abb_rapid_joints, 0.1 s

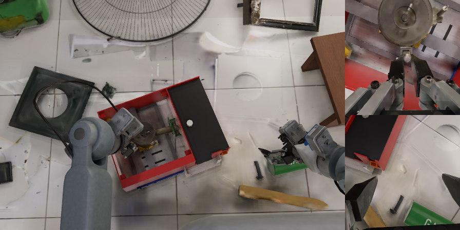R joints -20 12 -65 119 61 -17 12, 333 -207 213, 43 36 -83, 67 -75 2, 84. L joints 72 -84 -30 -101 65 43 78, 349 181 110, 18 -19 -97, -72 -69 0, 10. Camera 105 62 1183, 30 -1 -96, -2 -100 0
T_ROB_R: MoveAbsJ [-20.5,12.3,-64.7,119.0,61.2,-16.6,12.2], vmax, fine, tool0;
T_ROB_R: g_MoveTo 83.5;
T_ROB_L: MoveAbsJ [72.0,-83.9,-30.3,-101.5,65.5,43.3,78.0], vmax, fine, tool0;
T_ROB_L: g_MoveTo 9.7;

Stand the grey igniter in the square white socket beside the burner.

T_ROB_R: g_MoveTo 83.8;
T_ROB_L: MoveAbsJ [72.1,-84.1,-30.3,-100.4,64.9,42.6,76.7], vmax, fine, tool0;
T_ROB_L: g_MoveTo 0.0;
